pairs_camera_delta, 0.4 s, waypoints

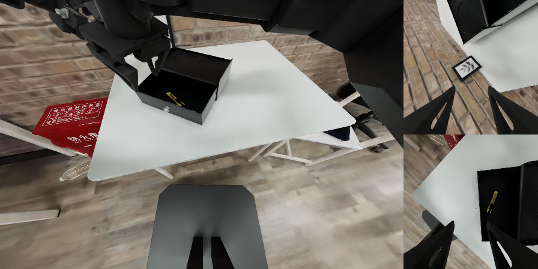R -124 -122 243, -22 37 90, 50 -75 43, 60. L -274 -318 314, 47 -29 83, -53 66 53, 62. Base. Camera 299, -1 -50 -87

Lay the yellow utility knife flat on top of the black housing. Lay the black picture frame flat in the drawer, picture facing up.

R: position x=+0 y=+0 z=+0 rotation rx=-0.1 ry=-0.2 rz=-0.6 grip=-1 | L: position x=+0 y=+0 z=+0 rotation rx=+0.8 ry=+0.4 rz=+0.2 grip=+1 | base forward=+17 left=-9 turn_left=+0.2
